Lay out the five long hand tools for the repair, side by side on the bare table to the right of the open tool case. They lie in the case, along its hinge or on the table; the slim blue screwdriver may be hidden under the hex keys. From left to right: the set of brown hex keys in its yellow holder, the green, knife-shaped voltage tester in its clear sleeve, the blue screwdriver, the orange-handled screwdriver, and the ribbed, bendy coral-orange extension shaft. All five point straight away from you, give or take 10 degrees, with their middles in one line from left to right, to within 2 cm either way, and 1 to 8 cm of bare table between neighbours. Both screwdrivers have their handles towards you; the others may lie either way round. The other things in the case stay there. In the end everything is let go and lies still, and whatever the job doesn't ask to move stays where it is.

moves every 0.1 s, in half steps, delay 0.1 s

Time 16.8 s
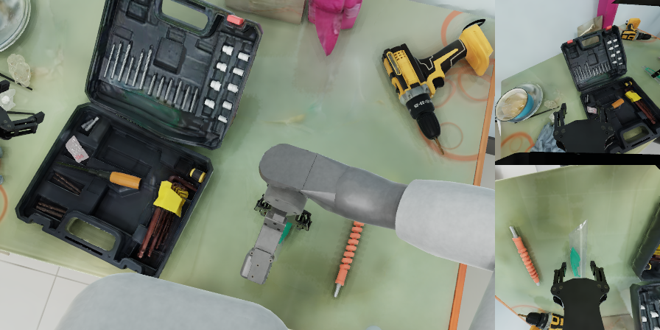C574 R516756298500600500407500538061e579648266 L413718339547566558571511430070e381688225

R583428469500506500500 L566548456487546560490
R601450458502508502500 L567550454485548559494
R616466449502508500505 L565548454482552555491
R613466446500508500505 L564548455479554552494
R613466447500508500505 L560546458476556549491
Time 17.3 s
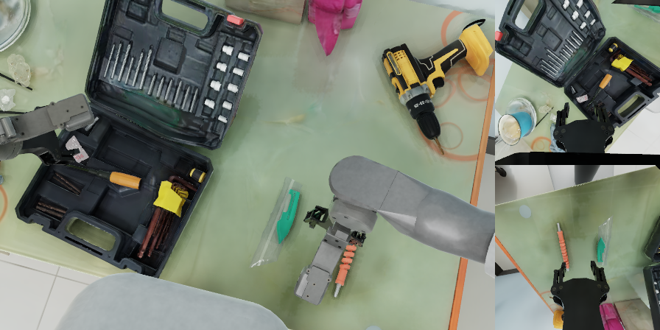C574 R544742286500600500410500544066e599637245 L430732327524593527520523405055e368672246

R613466447500508500500 L558544458473558545494
R611466448500510500500 L555552463471560544491e550506640
R611464448502510500500 L561560463469564542494e569502650
R610466450502510500500 L550560474476550530495e560498620
R606468451500510500500 L528558489485536524500e549496587
